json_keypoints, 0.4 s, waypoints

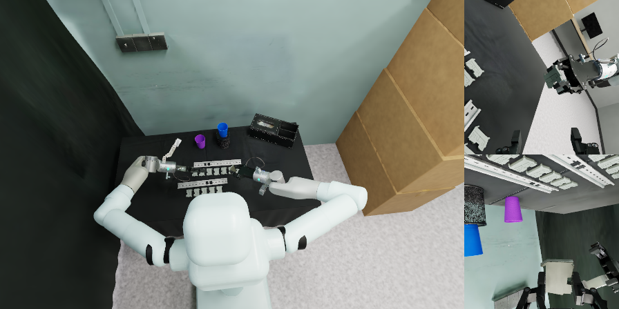R 418 -69 200, 52 75 -41, -79 60 8, 30. L 428 101 210, -7 -95 -30, -49 -23 84, 59. Camera -177 -25 1336, 52 -3 -85, -10 -100 -2
{"right": {"points": [355.7, -158.1, 249.4, 438.3, -83.6, 197.9, 398.7, -53.6, 201.9]}, "left": {"points": [437.0, 214.8, 245.6, 408.8, 91.6, 243.1, 447.3, 109.8, 176.1]}}

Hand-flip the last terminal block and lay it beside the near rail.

{"right": {"points": [364.0, -153.5, 250.7, 445.6, -64.8, 232.3, 409.5, -41.7, 233.7]}, "left": {"points": [434.2, 180.7, 261.9, 425.1, 56.1, 281.2, 444.7, 68.1, 205.5]}}
